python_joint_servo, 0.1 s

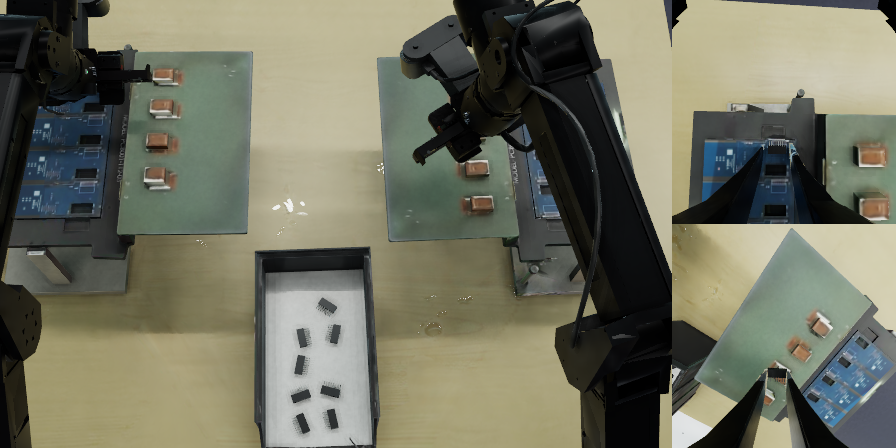R joints 17 127 140 -88 -3 -17, 449 -166 185, 22 13 -97, 55 -83 2, 19. L joints -3 137 139 -65 -1 -4, 561 268 127, 44 0 -90, 1 -100 0, 30. Camera 2 -23 958, 41 0 -91, -2 -100 -1
right.servo_j([0.293, 2.212, 2.437, -1.527, -0.045, -0.304])
right.gripper.move(0.019)
left.servo_j([-0.061, 2.386, 2.422, -1.142, -0.024, -0.068])
left.gripper.move(0.030)

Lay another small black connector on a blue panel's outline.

right.servo_j([0.176, 2.349, 2.633, -1.555, 0.004, -0.099])
right.gripper.move(0.007)
left.servo_j([-0.063, 2.401, 2.474, -1.184, -0.025, -0.067])
